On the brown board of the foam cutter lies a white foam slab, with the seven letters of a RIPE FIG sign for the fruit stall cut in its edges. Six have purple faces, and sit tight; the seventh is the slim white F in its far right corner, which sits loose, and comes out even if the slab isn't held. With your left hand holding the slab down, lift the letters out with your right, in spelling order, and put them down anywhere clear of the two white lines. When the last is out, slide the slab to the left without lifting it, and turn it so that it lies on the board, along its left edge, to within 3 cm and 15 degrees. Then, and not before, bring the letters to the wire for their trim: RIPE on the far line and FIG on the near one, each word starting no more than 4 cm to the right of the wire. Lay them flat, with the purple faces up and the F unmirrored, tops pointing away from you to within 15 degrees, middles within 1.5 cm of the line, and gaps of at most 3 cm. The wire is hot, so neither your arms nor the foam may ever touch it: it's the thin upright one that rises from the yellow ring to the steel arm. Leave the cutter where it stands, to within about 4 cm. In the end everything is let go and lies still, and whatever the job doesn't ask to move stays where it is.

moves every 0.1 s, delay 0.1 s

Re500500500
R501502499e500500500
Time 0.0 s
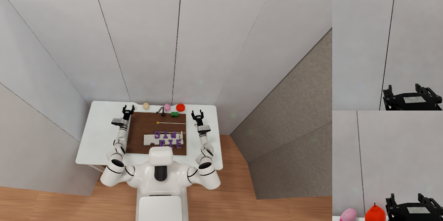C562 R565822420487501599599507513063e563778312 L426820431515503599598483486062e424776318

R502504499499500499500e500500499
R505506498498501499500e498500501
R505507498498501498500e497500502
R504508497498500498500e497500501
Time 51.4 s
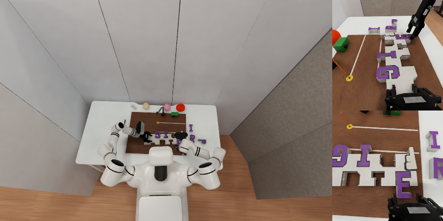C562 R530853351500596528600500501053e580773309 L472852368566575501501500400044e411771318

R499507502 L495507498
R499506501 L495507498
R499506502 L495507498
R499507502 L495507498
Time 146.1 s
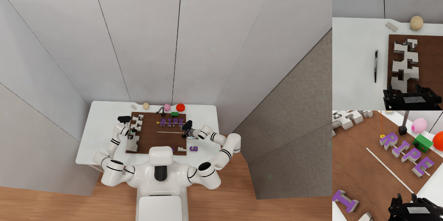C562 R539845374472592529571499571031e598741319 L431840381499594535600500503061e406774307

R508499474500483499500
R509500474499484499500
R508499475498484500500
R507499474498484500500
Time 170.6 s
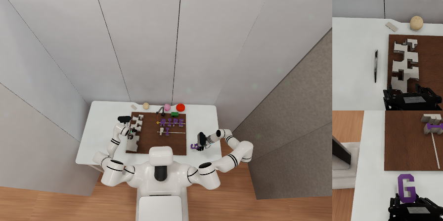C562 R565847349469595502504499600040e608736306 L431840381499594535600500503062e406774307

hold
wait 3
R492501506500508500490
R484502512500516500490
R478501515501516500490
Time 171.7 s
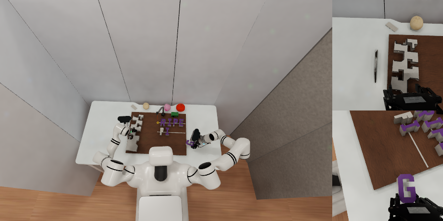C562 R555849355472595512542501591040e605736311 L431840381499594535600500503062e406774307

R477501516502515500490
R477501515501515500490e491516508
R477502513501515500490e490520507
R477505510500516500490
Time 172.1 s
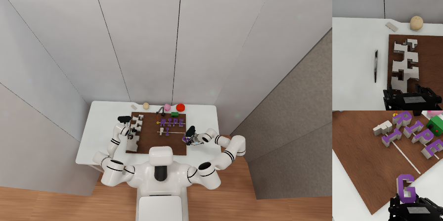C562 R546849362477595521566500576040e601739316 L431840381499594535600500503062e406774307

R477504510500515500490
R475502513501516501490
R476504511500516500490
R476504511500516500490
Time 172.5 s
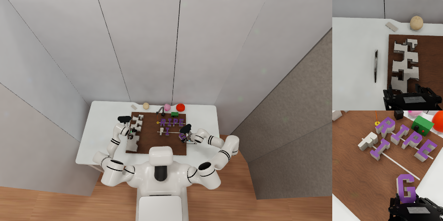C562 R540850366482595526582500558040e596747319 L431840381499594535600500503062e406774307

R476503513500517500490
R476503512500517500490
R476503512500516501490
R476503512500516501490
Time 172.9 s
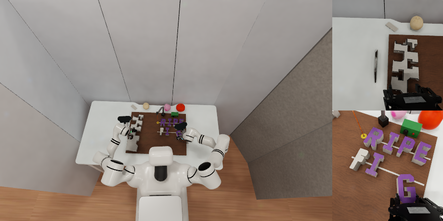C562 R530852372491595530595500530040e584756324 L431840381499594535600500503062e406774307

R478503512500517500490
R483502506500509500490
R485502505500507500490
R489502508500511500490
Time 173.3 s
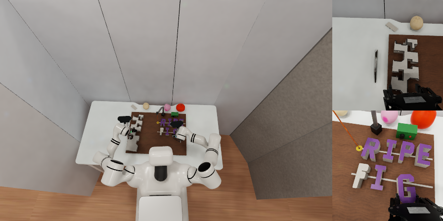C562 R523853376497595531600500510040e573760327 L431840381499594535600500503062e406774307

R486501507500509500490
R490501504500506500490
R493503503
R496506502500502500490
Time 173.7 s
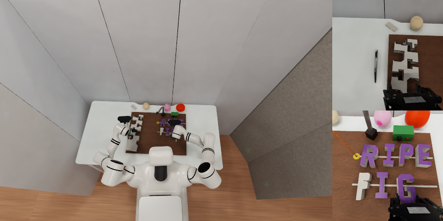C562 R519854378501595531600500498040e565762329 L431840381499594535600500503062e406774307

R496506502
R496506502500502500490
R496506502
R495505501500501500490
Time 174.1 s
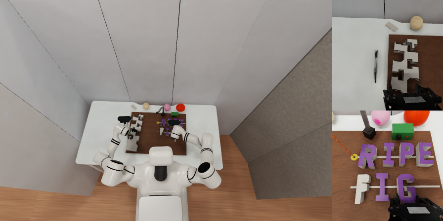C562 R519856379502595531600500494040e563763329 L431840381499594535600500503062e406774307

R497503501500501500514
R498501501500500500509
R499500500500500501505
hold
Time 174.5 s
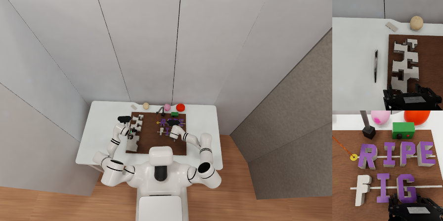C562 R518857379503595531600499493049e561763329 L431840381499594535600500503062e406774307

hold
hold
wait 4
R500483500
R500467499
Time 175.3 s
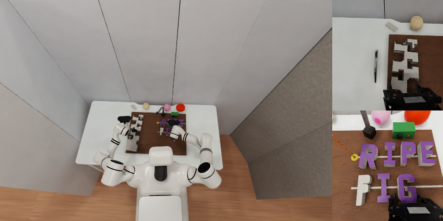C562 R518857379502595531600500493049e561763329 L431840381499594535600500503062e406774307

R505459491501500499513
R511459479501500499513
R513465474500499499509
R515471474
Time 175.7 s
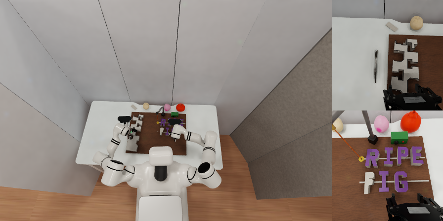C562 R518842374501595531600501493060e567758331 L431840381499594535600500503062e406774307

R509484485
R505496496e502503497
R502500500e500504497
R500501498
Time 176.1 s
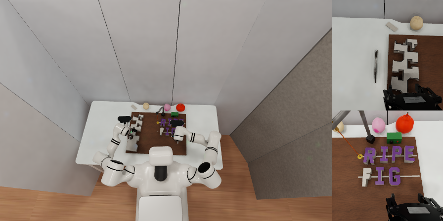C562 R522834368502595531600500494061e572756330 L431840381499594535600500503062e406774307

hold
hold
hold
hold
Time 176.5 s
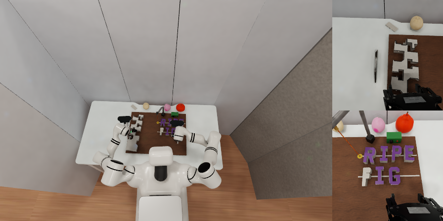C562 R522834368502595531600500494061e572757330 L431840381499594535600500503062e406774307

hold
hold
hold
hold
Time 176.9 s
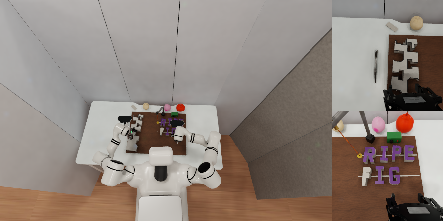C562 R522835368502595531600500494061e572757330 L431840381499594535600500503062e406774307

hold
hold
hold
hold
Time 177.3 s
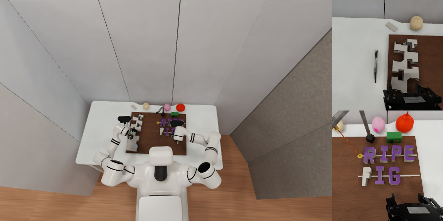C562 R522835368502595531600500494061e572757330 L431840381499594535600500503062e406774307

done
